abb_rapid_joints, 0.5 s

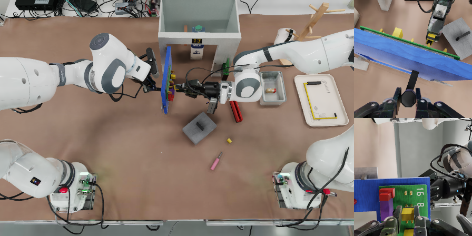R joints -28 53 70 -131 118 143 83, 365 23 222, 8 100 -1, 0 1 100, 20. L joints -31 -5 -13 -141 -28 153 56, 380 139 211, 9 -36 -93, -97 -24 0, 23. Camera -89 21 1043, 35 1 -94, 0 -100 -1
T_ROB_R: MoveAbsJ [-27.8,52.8,70.0,-130.6,118.0,142.9,83.3], vmax, fine, tool0;
T_ROB_R: g_MoveTo 20.5;
T_ROB_L: MoveAbsJ [-30.6,-4.9,-13.5,-141.1,-28.1,152.9,55.5], vmax, fine, tool0;
T_ROB_L: g_MoveTo 22.6;

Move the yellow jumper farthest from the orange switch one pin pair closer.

T_ROB_R: MoveAbsJ [-26.9,52.8,69.5,-130.2,118.7,142.6,82.2], vmax, fine, tool0;
T_ROB_R: g_MoveTo 0.0;
T_ROB_L: g_MoveTo 0.0;
